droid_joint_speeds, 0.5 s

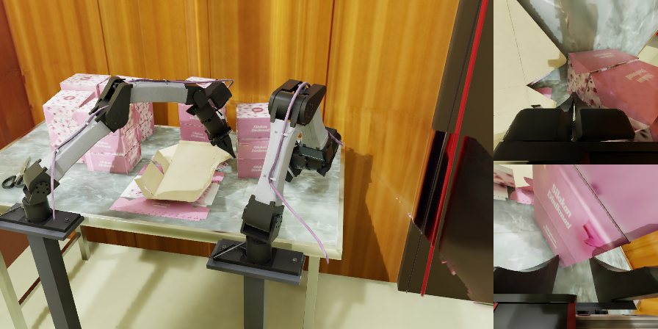R joints -16 118 57 2 -73 -86, 422 -274 42, 41 88 -24, 84 -27 47, 64. L joints -40 147 135 -49 11 -69, 415 -120 61, 24 -44 -86, 37 -78 50, 0. Camera -822 -501 760, 84 23 -50, 26 -97 0

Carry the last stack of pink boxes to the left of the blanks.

[0.01, -0.03, -0.04, 0.06, -0.01, 0.04, 0.26, 0.00, 0.00, 0.01, 0.00, 0.00, 0.00, 1.00]
